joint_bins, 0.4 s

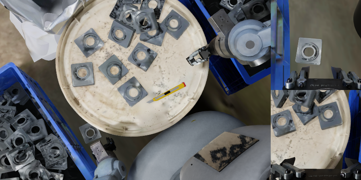R joints 14 21 -85 128 123 -10 55, 318 -226 132, 27 5 -96, 0 -100 -5, 103. L joints 40 -58 63 -60 -84 -5 -25, 298 217 -242, 40 -5 -91, -13 -99 0, 48. Camera 204 113 1165, 13 -10 -99, -60 -80 0

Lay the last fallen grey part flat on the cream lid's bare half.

128 128 128 128 128 128 128 255 129 115 126 153 126 123 141 119
